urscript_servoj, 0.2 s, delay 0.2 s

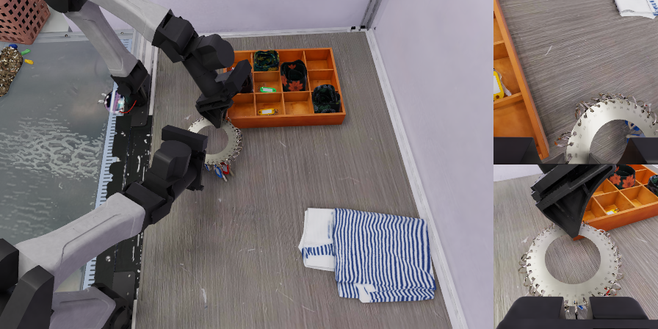R joints 55 80 41 3 -9 -8, 198 12 82, 34 74 -58, 92 -40 2, 1. L joints -24 74 47 -29 10 -6, 251 155 83, 43 -38 -82, -41 -89 21, 26. Camera 291 -361 832, 3 45 -89, 100 -7 0
servoj([0.9636, 1.4045, 0.7143, 0.0600, -0.1506, -0.1316]) # right
rq_move(251) # right
servoj([-0.4239, 1.2942, 0.8278, -0.5131, 0.1724, -0.1106]) # left
rq_move(165) # left

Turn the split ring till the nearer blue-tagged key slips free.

servoj([0.9288, 1.3615, 0.4348, 0.6794, -0.2231, -0.0758]) # right
rq_move(255) # right
servoj([-0.4271, 1.2958, 0.8289, -0.5341, 0.1717, -0.1084]) # left
rq_move(255) # left
